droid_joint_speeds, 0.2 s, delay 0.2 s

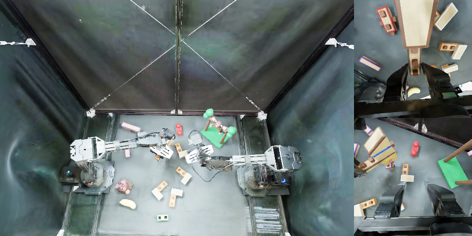R joints -2 -4 26 -43 55 86, 128 -94 159, 57 27 -78, 42 -91 -1, 45. L joints 16 10 6 0 75 -43, 104 95 126, 0 1 -100, -52 -85 -1, 30. Camera -223 8 1241, 45 -1 -89, 1 -100 2

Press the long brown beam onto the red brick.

[0.00, 0.00, 0.00, 0.00, 0.00, 0.00, 0.25, 0.42, 0.25, -0.07, 0.02, -0.20, 0.11, 1.00]
